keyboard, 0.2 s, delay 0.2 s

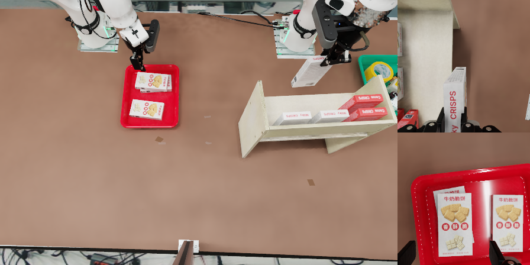R -216 848 596, 13 99 -6, -13 -4 -99, 89. L 381 608 437, -1 100 -1, -8 1 100, 22. Camera 1045, 0 95 32, 100 -1 0

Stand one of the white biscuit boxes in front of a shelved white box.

R> a2 f12 w2 j1 L> d1 f1 s18 x1
